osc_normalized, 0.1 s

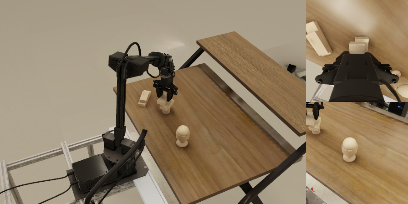R 254 184 73, -1 -1 -100, 54 -84 0, 29. Camera -220 -685 869, 34 69 -64, 90 -44 0

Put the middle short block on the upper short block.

[0.007, -0.015, -0.002, -0.004, 0.005, -0.004, 0.26]
